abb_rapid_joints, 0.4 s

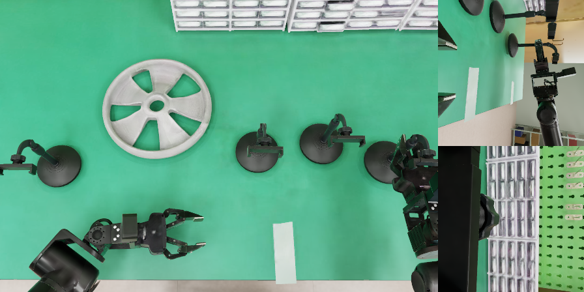R joints -13 -39 23 -75 -43 -4 -8, 630 -391 146, 99 0 -17, 0 -100 0, 16. L joints -25 41 -60 -71 41 -24 -50, 422 70 86, 13 -98 -18, -99 -13 0, 49. Camera 296 13 947, 36 3 -93, 4 -100 -1
T_ROB_R: MoveAbsJ [-12.6,-38.8,22.7,-74.9,-43.1,-4.2,-7.9], vmax, fine, tool0;
T_ROB_R: g_MoveTo 16.1;
T_ROB_L: MoveAbsJ [-24.8,41.0,-59.8,-70.7,40.6,-24.0,-50.2], vmax, fine, tool0;
T_ROB_L: g_MoveTo 49.4;

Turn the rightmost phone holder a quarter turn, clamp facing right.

T_ROB_R: MoveAbsJ [3.7,-45.7,20.5,-92.9,-44.7,-6.8,-16.3], vmax, fine, tool0;
T_ROB_R: g_MoveTo 0.0;
T_ROB_L: g_MoveTo 49.8;
